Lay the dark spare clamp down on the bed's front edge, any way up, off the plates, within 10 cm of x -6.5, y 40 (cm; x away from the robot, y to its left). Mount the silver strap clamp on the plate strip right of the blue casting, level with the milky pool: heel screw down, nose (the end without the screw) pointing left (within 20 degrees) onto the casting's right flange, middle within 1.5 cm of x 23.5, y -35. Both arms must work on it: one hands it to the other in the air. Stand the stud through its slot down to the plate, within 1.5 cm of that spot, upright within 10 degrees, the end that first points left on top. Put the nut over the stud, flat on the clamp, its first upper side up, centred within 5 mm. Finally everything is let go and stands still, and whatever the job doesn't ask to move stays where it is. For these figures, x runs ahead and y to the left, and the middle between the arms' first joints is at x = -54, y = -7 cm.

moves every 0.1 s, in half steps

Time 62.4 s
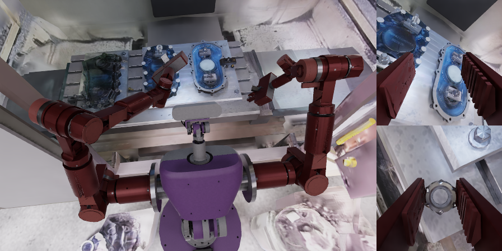C562 R574755431455588516532499595026e599618362 L469692440499552585581450531041e430604308

R489480609504518496490e468520531
R483474625504520496490e466524534
R474468634504522496490e462530536
R464464637506522499490e459532538
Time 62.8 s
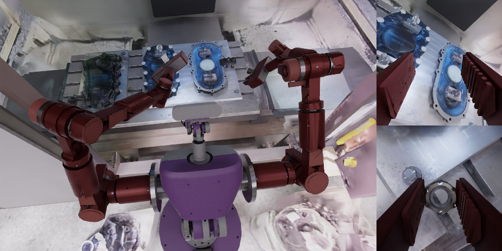C562 R570749458460588526548496588026e591623369 L469692440499552585581450531041e430604308

R454458634508522499490e458536535
R447456627508522501490e458536533
R440456616508520503490e460538532
R438458599507518505490e464536528
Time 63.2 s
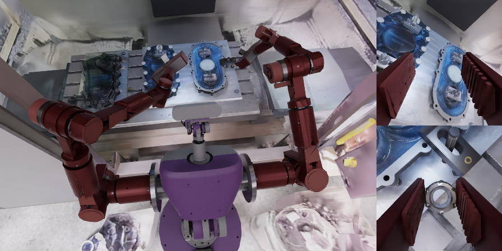C562 R558739484464586537562493578026e583630376 L469692440499552585581450531041e430604308

R440460584507514505490e469532525
R446466566505510505490e474528519
R458474545504508504490e480522514
R475486525502506502490e489512509
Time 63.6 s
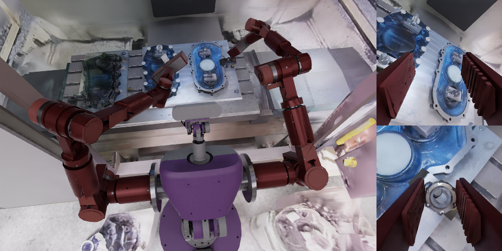C562 R549733497465583543569492572026e578635379 L469692440499552585581450531041e430604308

R491496509e496506504
hold
hold
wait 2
R498506502500496500490
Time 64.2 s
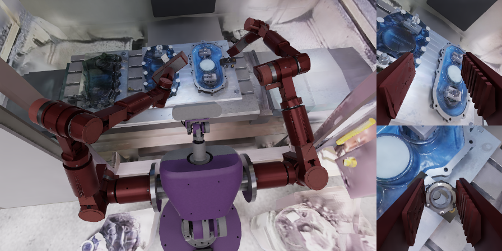C562 R549732498465583543569492572026e578636380 L469692440499552585581450531041e430604308

R498512500500494500490
R498514500500494500490
R498512500500494500490
R498512502
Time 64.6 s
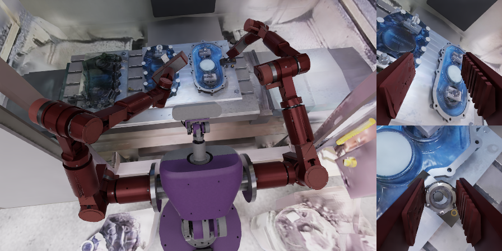C562 R548735497463583541565491575026e579638381 L469692440499552585581450531041e430604308

R500510502500496498490
R498510500e515506506
R498508500500496500490e519504506
R500506500
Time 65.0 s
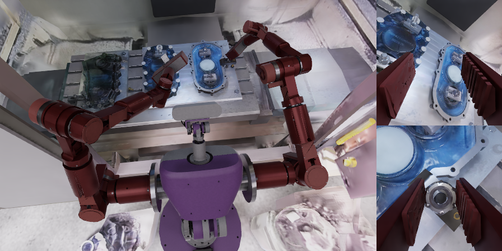C562 R547737497463584540563491577026e581639382 L469692440499552585581450531041e430604308

R500506500500496500490
R500504500
R500506502
R498506502500498500490
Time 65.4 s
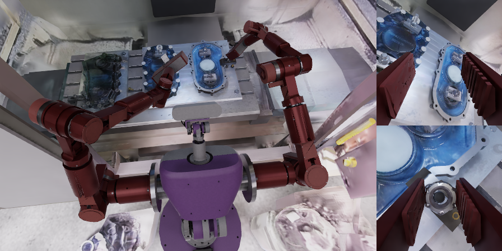C562 R547738498462584540562491578026e582639383 L469692440499552585581450531041e430604308

R500504500
R500504500500498500490
R500504500
R500504500500498498490
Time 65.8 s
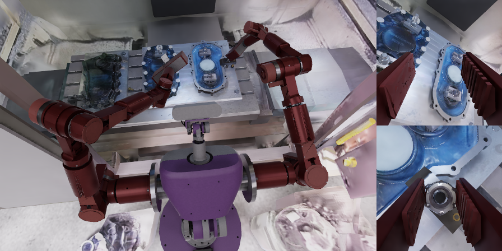C562 R547739498462584539561491579026e582640384 L469692440499552585581450531041e430604308

R500504500
R498506500500496500490e518504504
R498504502e519504506
R502504502
